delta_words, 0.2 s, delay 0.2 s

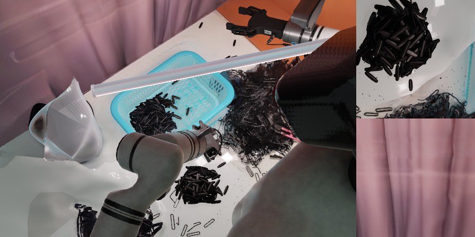R 161 642 611, -81 26 53, 55 2 83, 62. L 86 688 280, 40 82 42, -50 -19 84, 13. Camera 789, 0 90 43, 100 0 0

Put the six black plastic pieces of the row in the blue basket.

L right 23 down 40 near 27 tipnear 6 tipright 6 close 1
